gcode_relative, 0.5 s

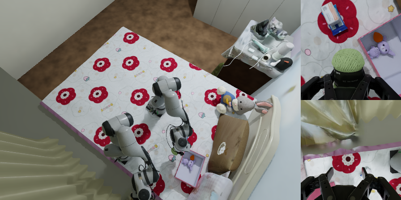R 348 -410 275, 0 -1 -100, -99 14 0, 82. L 386 12 176, 5 -1 -100, 94 -34 5, 69. Camera 296 -279 1729, -24 32 -91, 80 60 0

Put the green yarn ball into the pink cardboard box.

T1 G91 G1 X0.0 Y0.0 Z0.0 A0.0 B0.0 C0.0 S81.9
T2 G91 G1 X108.6 Y-65.0 Z48.0 A-0.1 B-2.1 C-9.0 S28.3
